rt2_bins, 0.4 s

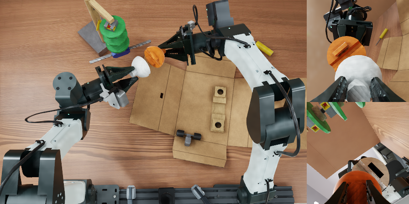R 409 4 209, -10 98 -15, -53 -18 -83, 22. L 332 92 212, 44 -90 -6, -56 -22 -80, 21. Camera 20 2 890, 32 4 -95, -1 -100 -5

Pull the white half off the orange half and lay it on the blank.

0 128 128 128 128 129 129 255 128 128 128 128 128 128 255
